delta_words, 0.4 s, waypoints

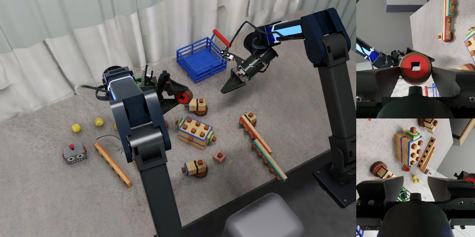R 148 880 756, -73 53 -43, -21 -77 -60, 48. L 5 767 642, 87 34 34, -34 94 -7, 51. Camera 1037, 0 81 59, 100 1 0

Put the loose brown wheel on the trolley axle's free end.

R right 40 down 27 away 8 tipaway 14 ccw 9 tipleft 8 close 1 L left 3 up 9 near 5 tipnear 16 ccw 7 tipright 4 close 41
